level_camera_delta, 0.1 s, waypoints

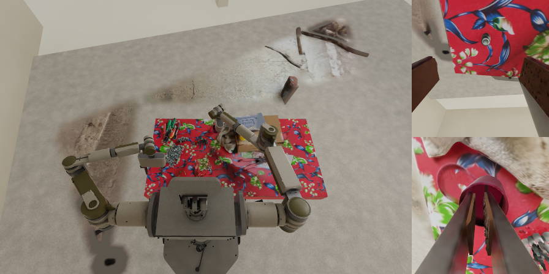R 85 1290 797, -6 99 16, 10 16 -98, 7. L -316 1228 419, -7 96 -27, 100 8 2, 84. Camera 1349, 1 88 48, 100 -1 0

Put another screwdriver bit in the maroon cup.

R497469490500501500499 L500500500500500500500
